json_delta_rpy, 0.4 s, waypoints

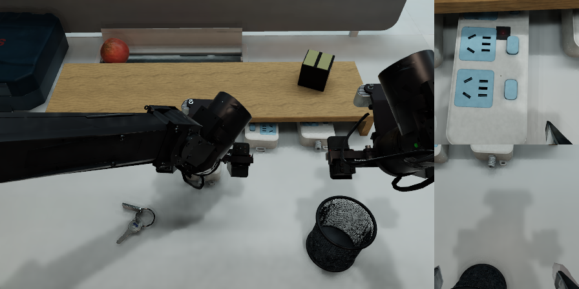R 296 -234 151, 45 0 -89, 1 -100 0, 87. L 381 21 51, 56 -2 -83, -6 -100 -2, 88. Camera -37 0 607, 64 0 -77, -1 -100 0

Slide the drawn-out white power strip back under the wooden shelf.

{"right": {"position": {"x": 0.0, "y": 0.0, "z": -0.1}, "rotation": {"roll": 0.0, "pitch": 0.1, "yaw": 0.0}, "grip": 1.00}, "left": {"position": {"x": 1.5, "y": -0.4, "z": -26.8}, "rotation": {"roll": 0.0, "pitch": 0.7, "yaw": -0.9}, "grip": 0.71}}
